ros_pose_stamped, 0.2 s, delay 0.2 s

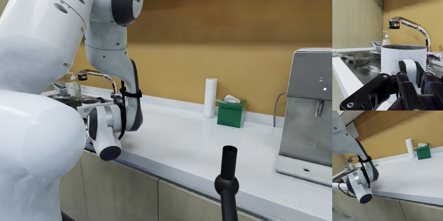R 489 443 113, 50 86 15, 86 -50 1, 14. Camera -111 -353 410, 79 53 -30, 56 -83 0
pose: {position: {x: 0.4886, y: 0.4429, z: 0.1133}, orientation: {x: -0.563, y: -0.330, z: -0.660, w: 0.373}}
gripper: {position: 0.0140}

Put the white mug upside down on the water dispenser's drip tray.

pose: {position: {x: 0.4890, y: 0.4423, z: 0.1232}, orientation: {x: -0.566, y: -0.318, z: -0.661, w: 0.375}}
gripper: {position: 0.0001}
